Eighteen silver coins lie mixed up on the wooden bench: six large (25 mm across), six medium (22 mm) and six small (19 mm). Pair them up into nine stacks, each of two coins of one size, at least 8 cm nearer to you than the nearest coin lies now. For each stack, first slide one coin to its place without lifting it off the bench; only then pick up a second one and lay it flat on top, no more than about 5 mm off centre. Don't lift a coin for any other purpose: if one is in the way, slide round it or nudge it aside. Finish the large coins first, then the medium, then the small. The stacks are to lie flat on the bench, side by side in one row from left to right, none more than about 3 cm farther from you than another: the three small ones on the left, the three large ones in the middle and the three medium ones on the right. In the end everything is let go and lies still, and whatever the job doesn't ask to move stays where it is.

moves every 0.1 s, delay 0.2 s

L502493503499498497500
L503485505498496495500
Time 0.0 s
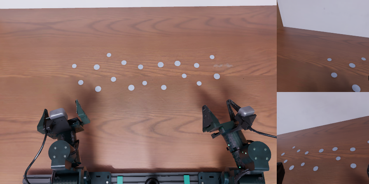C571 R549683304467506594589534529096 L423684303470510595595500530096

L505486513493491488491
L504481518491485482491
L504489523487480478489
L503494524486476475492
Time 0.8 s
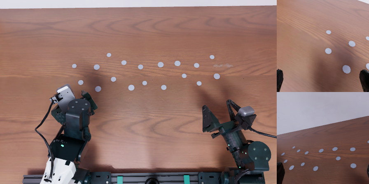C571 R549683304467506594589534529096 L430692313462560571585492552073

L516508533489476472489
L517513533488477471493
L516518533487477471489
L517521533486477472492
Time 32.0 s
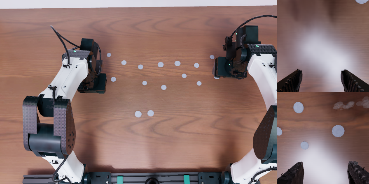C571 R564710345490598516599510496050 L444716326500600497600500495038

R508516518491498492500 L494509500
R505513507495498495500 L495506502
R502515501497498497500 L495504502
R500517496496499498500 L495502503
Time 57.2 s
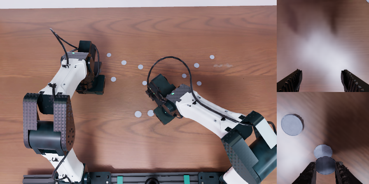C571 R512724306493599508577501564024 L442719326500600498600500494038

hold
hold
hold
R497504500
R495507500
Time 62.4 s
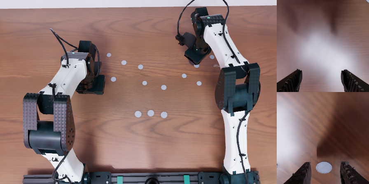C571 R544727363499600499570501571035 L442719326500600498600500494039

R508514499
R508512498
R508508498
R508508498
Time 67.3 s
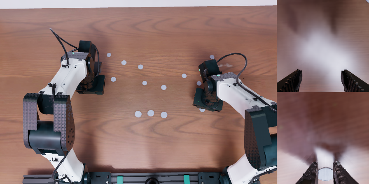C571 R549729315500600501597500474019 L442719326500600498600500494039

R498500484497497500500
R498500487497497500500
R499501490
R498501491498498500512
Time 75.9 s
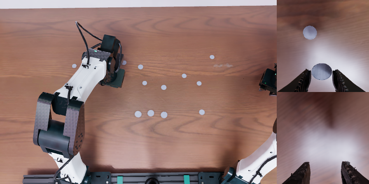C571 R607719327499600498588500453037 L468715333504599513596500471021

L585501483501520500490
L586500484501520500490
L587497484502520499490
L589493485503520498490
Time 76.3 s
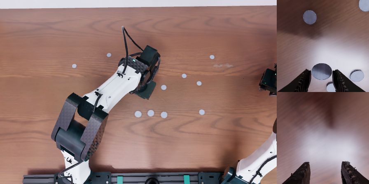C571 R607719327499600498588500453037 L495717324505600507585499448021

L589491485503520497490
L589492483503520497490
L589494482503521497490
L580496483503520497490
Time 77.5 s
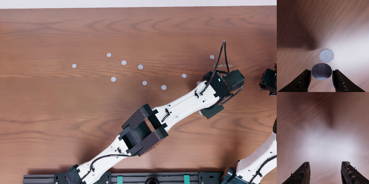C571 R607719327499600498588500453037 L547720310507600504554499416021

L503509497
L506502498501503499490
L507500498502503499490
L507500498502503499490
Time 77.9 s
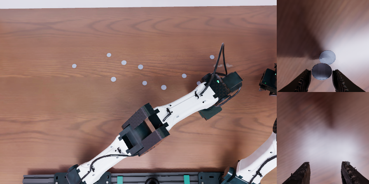C571 R607719327499600498588500453037 L546724310506600503554499416021

L507500499502503499490
L507500499501503499490
L507500499501503499490
L508500499502503498490
L508499499502503498490
L507499498502503499490
L507499498502503499490
L507499499502503499490
L507499499501502499490
L507499498501503499490
L508499499502503498490
L508499499502503498490
L507499498502503499490
L507499499502503499490
L507499499502502499490
L507499499501503499490
L507499499501503499490
L508499499502503498490
L509499499502503498490
L507499498502502499490
L507499499502502499490
L507499499502502499490
L510502496501503498490
L513506494501504498490
L513509494501504499490
L512512495501504499490
L512510496502504499490
L511505498502503498490
L510503497502503498490
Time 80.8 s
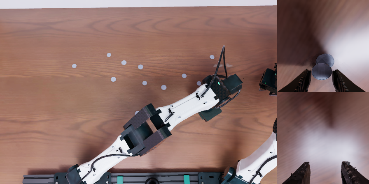C571 R607719327499600498588500453037 L546727309505600502553499415021

L510503497502503498490
L508503497501503499490
L507503496501503499490
L507503496501503499514
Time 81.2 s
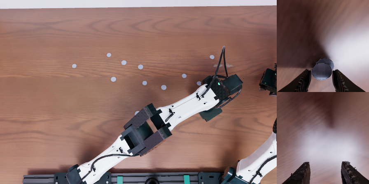C571 R607719327499600498588500453037 L547727309506600503553499415021

L507503496501503499511
L507503496501503499506
L507503496501503499500
L507503496501503499500
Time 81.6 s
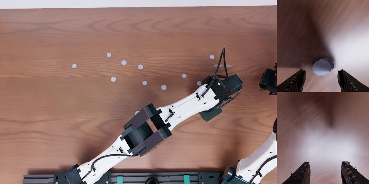C571 R607719327499600498588500453037 L547727309506600503553499415031

L507503496501503499500
L505507495500503501500
L502511496
L501509498
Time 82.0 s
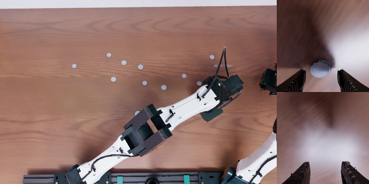C571 R607719327499600498588500453037 L548728309506600503552499414031

L501505500
L500505500
L500505500
L500505499
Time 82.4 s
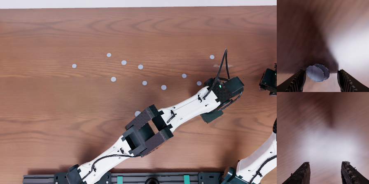C571 R607719327499600498588500453037 L549729308506600503551500414031

L500505499
L500505499
L500505499
L500505499
L500505499
L499504499
L499504499
L499504499
L499504499
L499504499
L499504499
L499504499
L499504499
L499504499
L499504499
L499503499
L499503499
L499503499
L499503499
L499503499
L507477503503500495500
L514450507506500489500
L507444511505496490500
L500438515504491492500
L487435524503479493500
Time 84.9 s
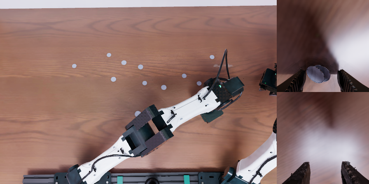C571 R607719327499600498588500453037 L549729309506600503551500414031

L478435534503468492500
L466445544503457492500
L459454547502452493500
L456462542501450495500
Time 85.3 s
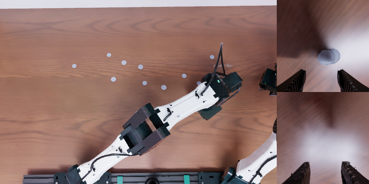C571 R607719327499600498588500453037 L542723313504600502568499427031

L460465540501450494500
L462464538502451494500
L463461539503450494500
L462466539503450495500
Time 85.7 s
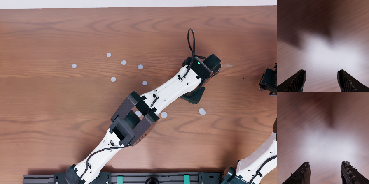C571 R607719327499600498588500453037 L527723324500600500594500466031

L460473538502450497500
L463482532500455498500
L467491529500459499500
L478497523501469499500
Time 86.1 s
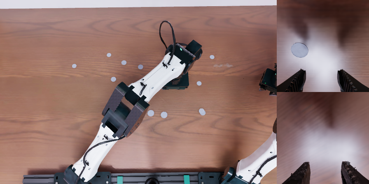C571 R607719327499600498588500453037 L514723334498600498599502512031

L486500517501477499500
L494498513502485498500
L497496511503490497500
L497496511504493497500
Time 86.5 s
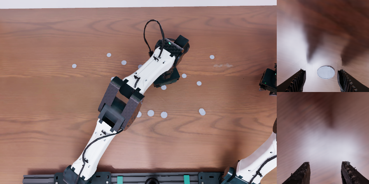C571 R607719327499600498588500453037 L509728337496600495594505534031

L495498508502494498500
L494497507502494498500
L494500507502495499500
L493503506501495499500
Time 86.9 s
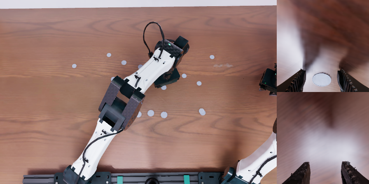C571 R607719327499600498588500453037 L510729338499600497593503536031

L492507505501495500500
L492507504500495500500
L491506503500495501500
L491506503499495501500
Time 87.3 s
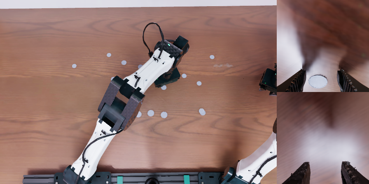C571 R607719327499600498588500453037 L511730339500600498593500536031

L490506503499495501500
L491506503499495501500
L491506503499495501500
L491506503499496501500
L491506503499496501500
L492502503499496501487
L494496503499497501487
L500497494499496501493
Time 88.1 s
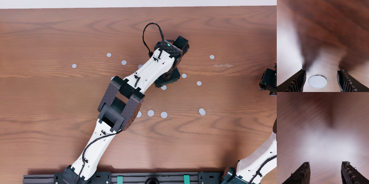C571 R607719327499600498588500453037 L511730339500600499593500537024

L507497488500496501500
L508497481500494501500
L509497473499494501500
L510497466498495501500
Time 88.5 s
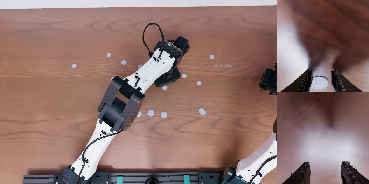C571 R607719327499600498588500453037 L511730339500600500592500539018

L510499465498496500500
L510496465498497500500
L514496459498497499500
L513496453497499500500
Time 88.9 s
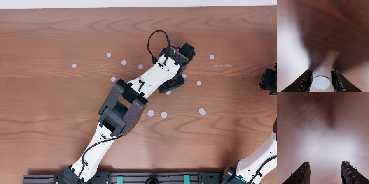C571 R607719327499600498588500453037 L514730333499600501592500540018

L516492459497501499500
L517492452497503499500
L516492450497505500500
L512489467498504499500
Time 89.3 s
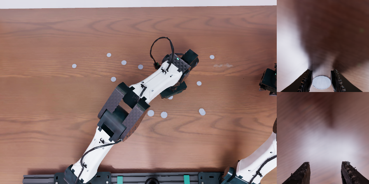C571 R607719327499600498588500453037 L517730323498600501593502537018

L511488467498506498500
L509488467498509499500
L508490476498509498500
L504489485499508498500
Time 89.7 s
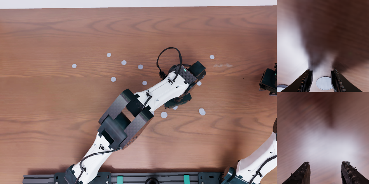C571 R607719327499600498588500453037 L520730315497600499595503530018

L502488490499505498500
L503487488499507498500
L503486487499509498500
L504486486499511498500
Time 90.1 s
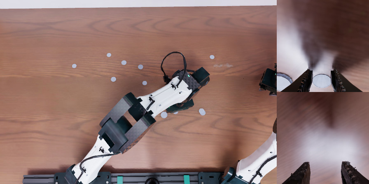C571 R607719327499600498588500453037 L521730312497600499597503524018

L504486487500511497500
L503486490500508497500
L502485492500505497500
L502487495500502497512
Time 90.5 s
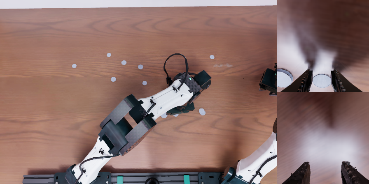C571 R607719327499600498588500453037 L521730310496600499599504515018

L502487496500501497512
L503487497500501497506
L504487497500501497500
L504487497500500497500
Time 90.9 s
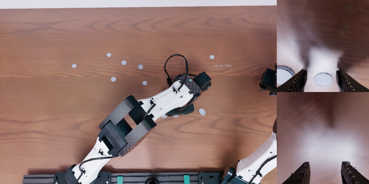C571 R607719327499600498588500453037 L521729309496600498599504513029

L504487497500500497500
L504487497500500497500
L504487497500500497500
L504487497500500497500
L504487497500500497500
L500500500500500500500
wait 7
R495488504504503498505 L507480506504500495500
R491477507508505496505 L515460512507500490500
R468481499507511497500 L509453511506504492505
R445488487504515499500 L502445511506508493505
R426499477500519502500 L490443515506517493505
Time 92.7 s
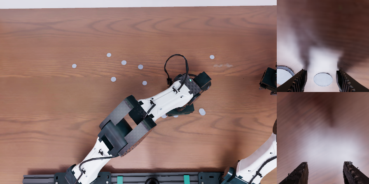C571 R606716328501600504586500449042 L521729308497600498599504512031

R423506472498524503500 L481445518507524493500
R425504473499527503500 L468451519506530494500
R427501475501529502500 L457458517504534497500
R429499477501530502500 L456465517504537498500
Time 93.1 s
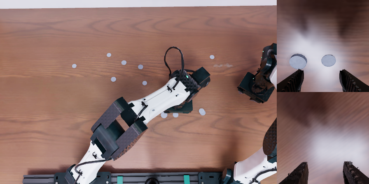C571 R581717320500600501578500437042 L516718310499600499600501491035

R430500475501531502500 L459468518505539497500
R439503477501530502500 L465473517505536496500
R447506479501528502500 L470478516505532496500
R464512483499523501500 L480484514505525496500
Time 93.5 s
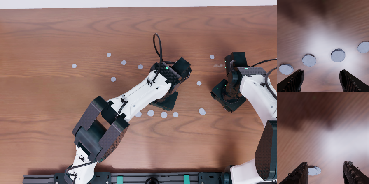C571 R558718313500600501562501421042 L502715313498600498591501457035

R476518485498517501500 L487488513506518496500
R489522487496512500500 L493493510505511496500
R495526486494507499500 L495496509504505497500
R498524487495504499500 L496498509503501498500
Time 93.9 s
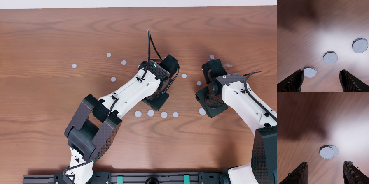C571 R549721311499600503548503412042 L497717314497600497580500440035

R498520488496501499500 L496502508501499499500
R498515489497500499500 L496502508
R498514489497500499500 L496502508
R498513489 L496498508502498498500
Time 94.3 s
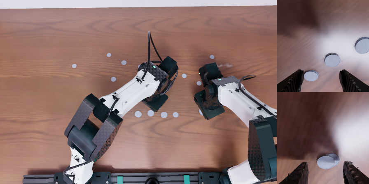C571 R549727311499600501544501410042 L497719314497600496577500436035

R498513490497500499500 L496495508503498498500
R498514490497500499500 L496493508503498498500
R498514489 L497492509503498498500
R498515489497499499500 L497491510503498498500
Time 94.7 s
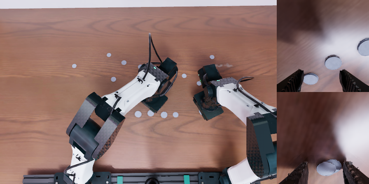C571 R548729311499600501544501410042 L496721313497600496577500436035

R499517488497499499500 L497491510503498498500
R499514488497499499500 L497491510503498498500
R499510488496499499500 L498491510503498498500
R499508488496499499500 L497491510503498498500
R498506488497499499500 L498491509503498498500
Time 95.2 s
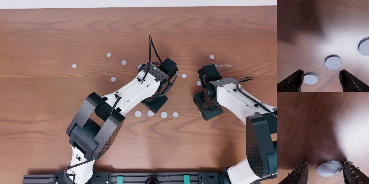C571 R548729311499600501543501410042 L496721314497600496577500436035

R498507489497499499500 L500491508503498498500
R498507489497499499500 L500491508503498498500
R498507489497499499500 L500491508503499498500
R499507489497499499500 L500491508503499498500
R499507489497499499500 L500491508503498498500
R498507489497499499500 L500491508503498498500
R498507489497499499500 L500491508503498498500
R498507489497499499500 L500491508503499498500
R498507489497499499500 L500491508503499498500
R498507489497499499500 L500492507503499498500
R499507489497499499500 L501492506503499498500
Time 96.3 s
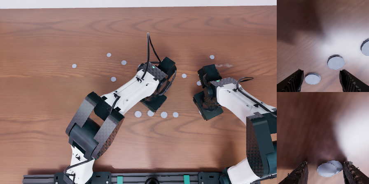C571 R548729311499600501543501410042 L495721314497600496578500437035

R498507489497499499500 L501492506503499498500
R498507489497499499500 L501492506503499498500
R498507489497499499500 L501492506503499498500
R499507489497499499500 L501492506503499498500
R499507489497499499500 L501492505502499498500
R498507489497499499500 L501492504
R499507489497499499500 L501492504
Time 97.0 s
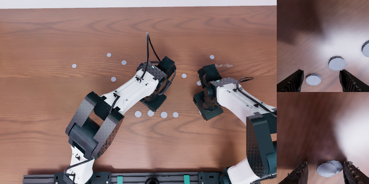C571 R548729311499600501543501410042 L495721315497600496578500437035

R498507489497499499500 L502492503
R498507489497499499500 L502492503
R498507489497499499500 L503492503
R498507489497499499500 L503492503
R498507489497499499500 L503492503
R499507489497499499500 L503492503
R498507489497499499500 L503492503
R498507489497499499476 L503492503
R498507489497499499476 L502493503
R498506490497499499489 L502495502
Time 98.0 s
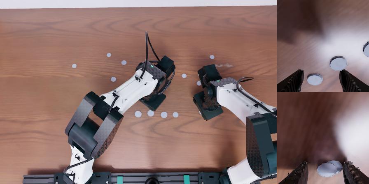C571 R549729310499600500543501410030 L495720315498600497578500438035

R498507490497499499500 L501497501
R498507490497499500500 L501498501
R498507490497499499500
R498506490497499499518
